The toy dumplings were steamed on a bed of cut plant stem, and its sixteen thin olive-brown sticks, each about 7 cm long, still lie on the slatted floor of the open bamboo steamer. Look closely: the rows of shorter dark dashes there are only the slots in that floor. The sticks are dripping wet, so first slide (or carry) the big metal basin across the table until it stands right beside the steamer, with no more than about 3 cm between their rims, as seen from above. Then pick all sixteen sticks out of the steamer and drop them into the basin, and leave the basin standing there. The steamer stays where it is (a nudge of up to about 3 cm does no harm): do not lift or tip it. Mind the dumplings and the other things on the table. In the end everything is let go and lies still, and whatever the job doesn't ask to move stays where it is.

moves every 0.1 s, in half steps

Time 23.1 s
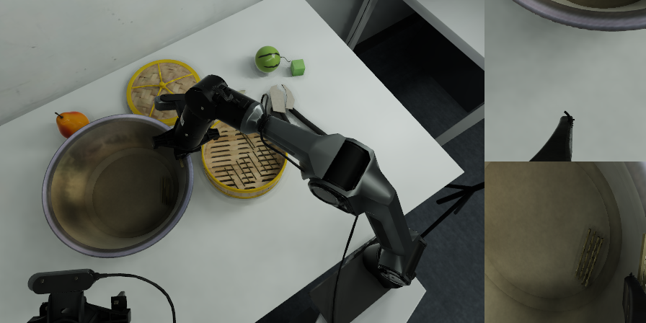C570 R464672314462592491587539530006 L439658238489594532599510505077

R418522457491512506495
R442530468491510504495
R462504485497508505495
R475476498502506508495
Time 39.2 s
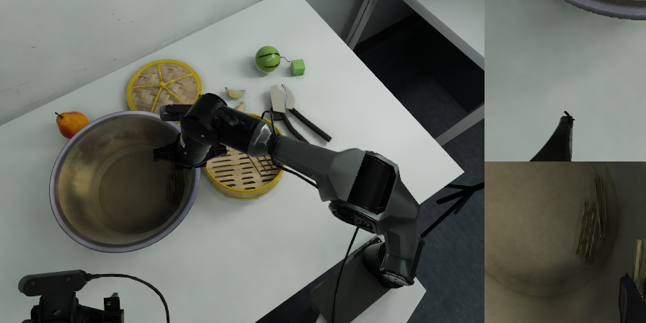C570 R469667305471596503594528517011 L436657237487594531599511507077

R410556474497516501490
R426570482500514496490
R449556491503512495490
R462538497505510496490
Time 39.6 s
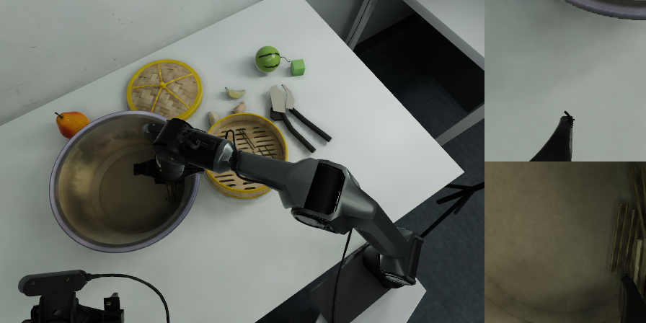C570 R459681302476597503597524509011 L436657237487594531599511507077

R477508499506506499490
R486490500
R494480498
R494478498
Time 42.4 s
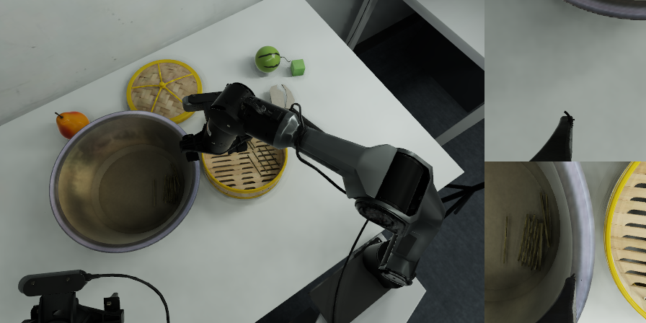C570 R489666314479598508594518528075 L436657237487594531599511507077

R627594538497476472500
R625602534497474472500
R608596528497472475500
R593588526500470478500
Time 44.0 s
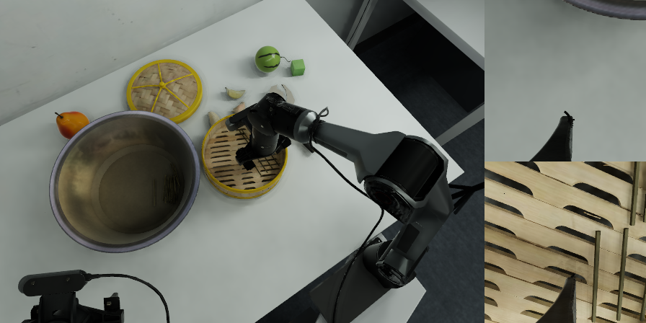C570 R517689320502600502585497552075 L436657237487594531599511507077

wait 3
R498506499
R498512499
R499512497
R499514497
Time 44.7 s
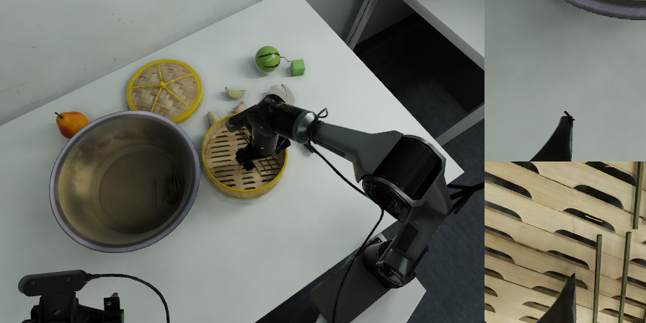C570 R517691320502600502585497552075 L436657237487594531599511507077

R499514497
R498516499
R499516497
R499518497
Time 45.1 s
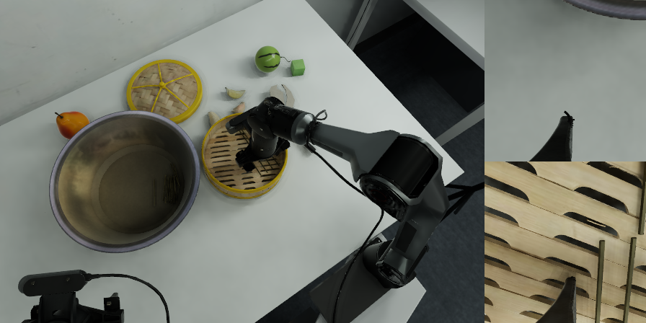C570 R517693320502600502585497552075 L436657237487594531599511507077

R499516497
R500500500
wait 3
R500502500500500500460
R500502500500500500460
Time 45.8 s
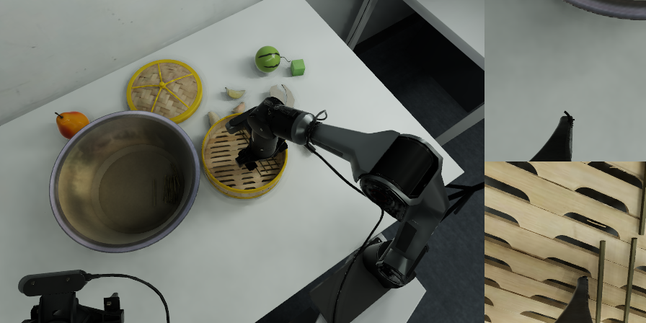C570 R517693320502600502585497552051 L436657237487594531599511507077

R500502500500500500460
R501502498500500500460
R503500499500500500472
R503500499500500500490
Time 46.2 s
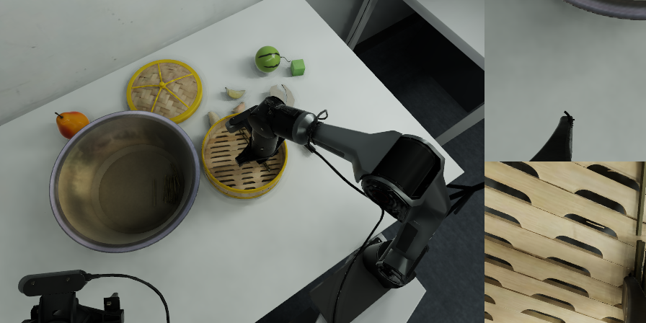C570 R517692320501600503585498553007 L436657237487594531599511507077

R502508497498500499494
R501506498498500499494
R501506498498500499494
R501506498
R501506498
R501506498
R501504498
R501504498
R501506498
R501504498
R501504498
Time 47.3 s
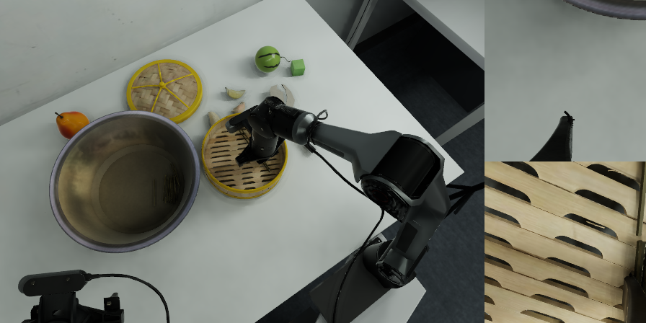C570 R517692320501600503585498553007 L436657237487594531599511507077

R501504498
R501504498
R470466481498508506495
R439426466500514512495
R402392452499522521495
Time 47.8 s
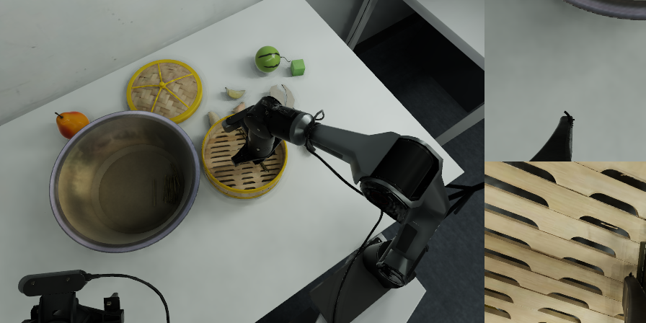C570 R512689319499600503587499550007 L436657237487594531599511507077

R380370443498526529495
R367368441494532536495
R362374441490536539495
R353396445484536540495
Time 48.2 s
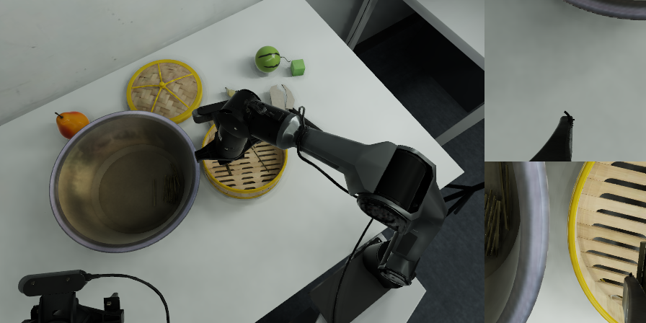C570 R490672312482598503593516534007 L436657237487594531599511507077

R347420446480536539495
R350466450479534529495
R356498454477530521495
R387532462483524508495
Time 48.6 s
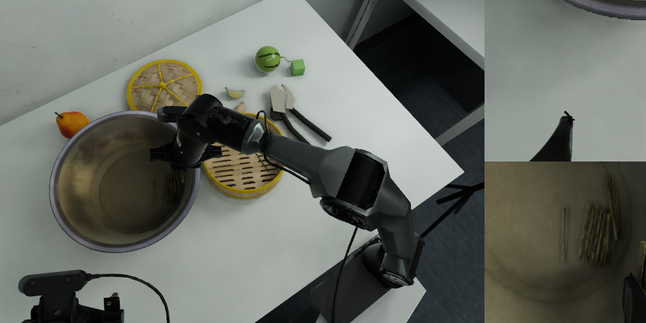C570 R466671306469595499594531514007 L436657237487594531599511507077

R413552469488520500495
R444542476495518497495
R464528482499516494495
R483500489501510498495
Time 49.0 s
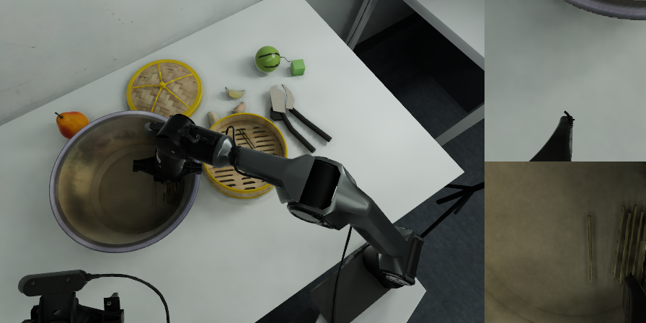C570 R457683303472596497596528503007 L436657237487594531599511507077

R490480494
R494470494
R494468494
R495470492
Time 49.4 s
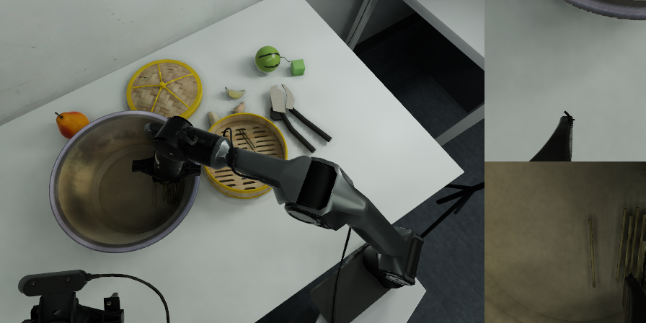C570 R457683303473596498596527502006 L436657237487594531599511507077

R495470492
R497474493
R498478496
R498482499
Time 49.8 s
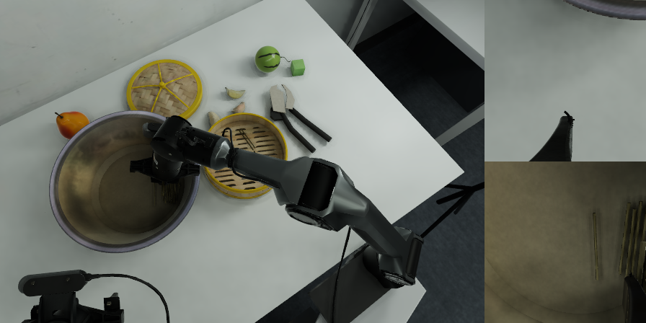C570 R456681302472596498596528502006 L436657237487594531599511507077

R500488500
R500496500
hold
hold
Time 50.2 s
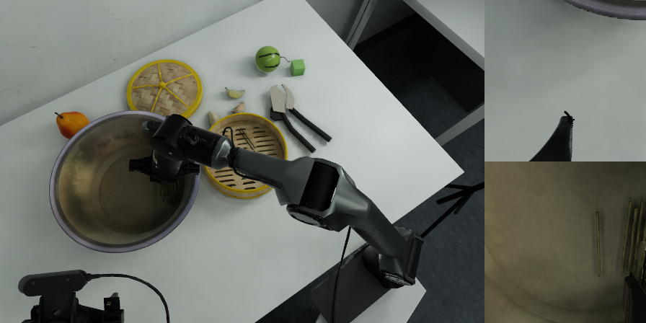C570 R456680302471596499596529502006 L436657237487594531599511507077

hold
R515460517512492503516
R528418534523484508516
R555402556532478506523
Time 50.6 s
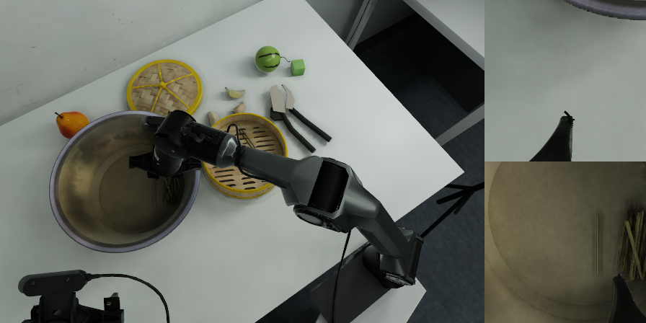C570 R458672304469595504595531509023 L436657237487594531599511507077

R575408572535474501513
R610458588529474488507
R631500595524474477500
R638546592514474471500
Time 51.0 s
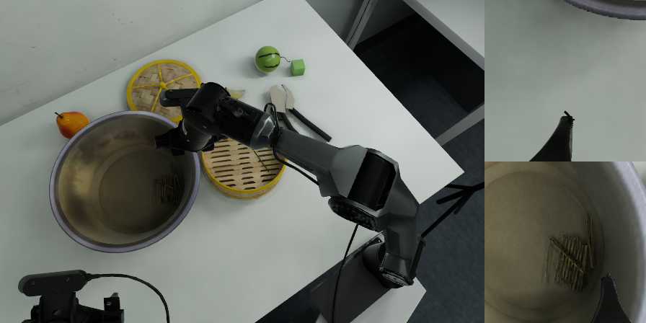C570 R476664317473595513594523526033 L436657237487594531599511507077

R634572587509474468500
R622594580503474469500
R612606573499474471500
R592604563494472475500
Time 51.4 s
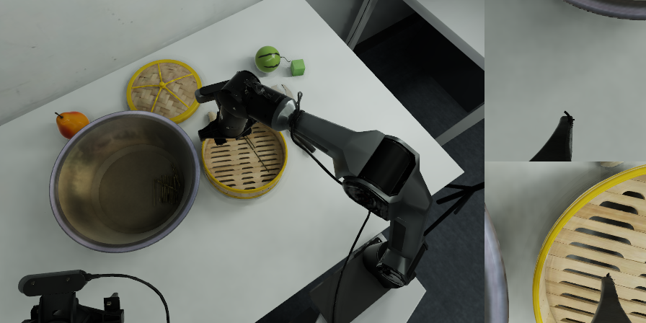C570 R497677328489599511592506539033 L436657237487594531599511507077

R577600554490472475500
R555584537488472478500
R542566524487474480500
R524538515490482486500
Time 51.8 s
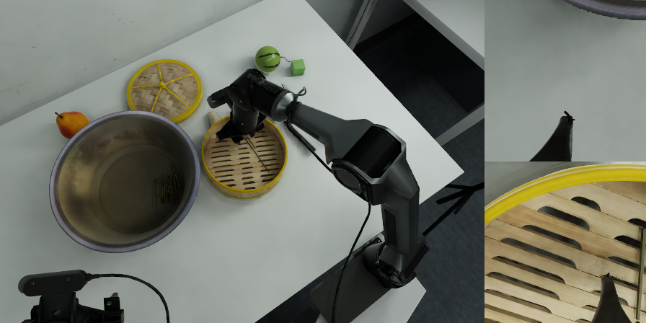C570 R505689334498600504586499552033 L436657237487594531599511507077

R514520509494490494500
R508510505
R506510506
R506510506
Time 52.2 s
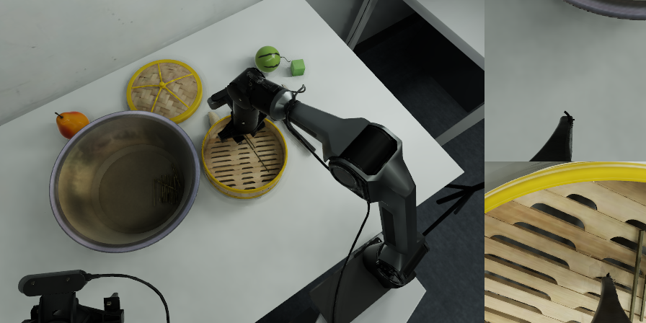C570 R506690334500600503584499554033 L436657237487594531599511507077

R506510506
R505510503
R502508501
R500504500
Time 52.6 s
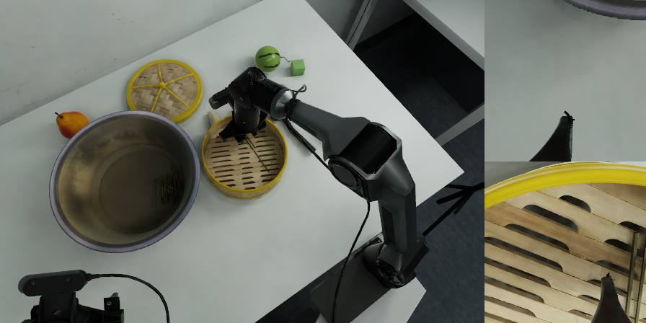C570 R507690335500600502584499554033 L436657237487594531599511507077

hold
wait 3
R500506500498502499500
R500512500
R500516500
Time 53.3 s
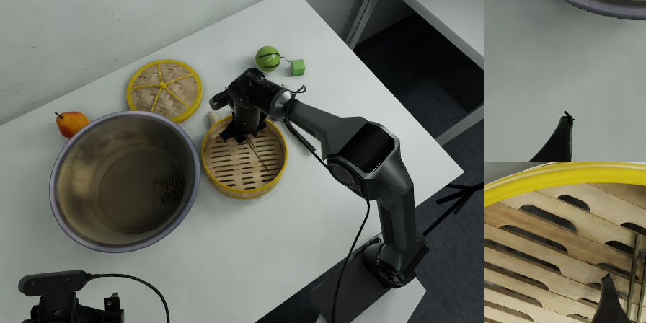C570 R507692335501600501584498554033 L436657237487594531599511507077

R497516501
R498514499
R497516501
R497518501
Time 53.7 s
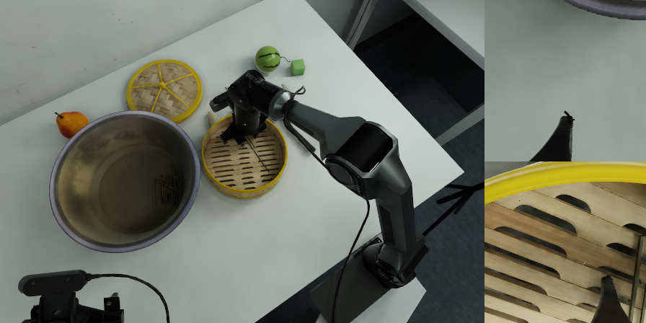C570 R507693335502600501584498554033 L436657237487594531599511507077

R500500500500500500500
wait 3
R500502500500500500467
R500502500500500500467
R500502500500500500482
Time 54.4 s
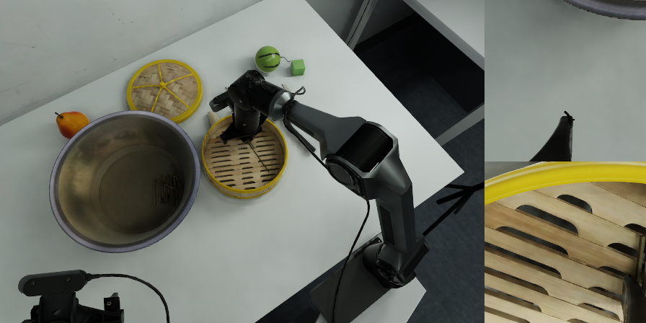C570 R507693334501600501584498555007 L436657237487594531599511507077

R500502500500500500494
R502502501500500500494
R502502501500500500494
R477462476500508512494
R453422451498518525494
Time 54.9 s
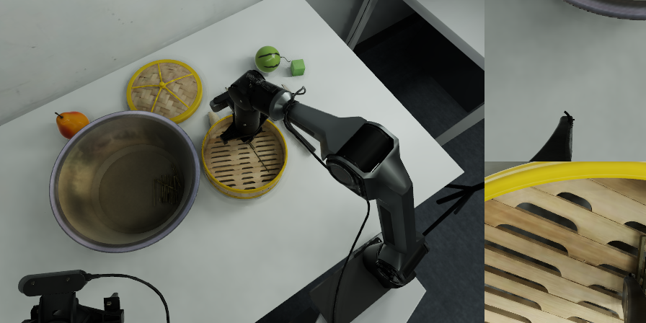C570 R507692333500600501585500553007 L436657237487594531599511507077

R425388428495526535494
R402370416492528542494
R387376409489528540494
R379382407487528539494
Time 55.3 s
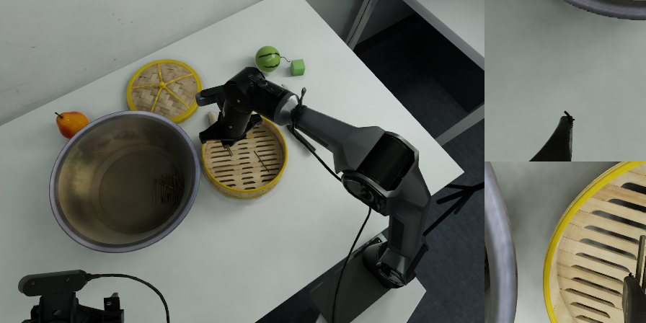C570 R491675322480598499590519539007 L436657237487594531599511507077

R371404409487528532494
R364424412489528529494
R369474422491526518494
R378520427492524509494
